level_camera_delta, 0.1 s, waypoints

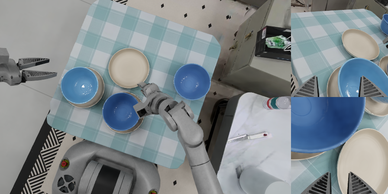R -8 906 124, -34 85 40, -43 -52 74, 29. L -387 801 191, 70 67 25, 56 -30 -77, 70. Camera 976, 1 100 9, 100 -1 0

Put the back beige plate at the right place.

R499505501500499499501 L500500499500500500501
